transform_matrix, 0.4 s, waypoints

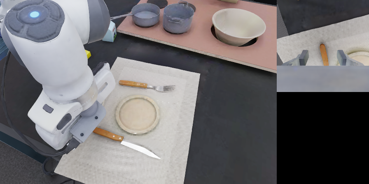R 523 -317 60, -1 1 -100, 15 99 1, 61. Camera 727 -454 481, -25 53 -81, 92 40 -2
matrix: -0.988 0.152 -0.009 0.523 0.152 0.988 0.009 -0.317 0.011 0.007 -1.000 0.060; gripper: 0.061

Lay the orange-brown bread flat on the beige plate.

matrix: -0.893 0.450 -0.001 0.469 0.450 0.893 0.007 -0.314 0.004 0.006 -1.000 0.089; gripper: 0.075
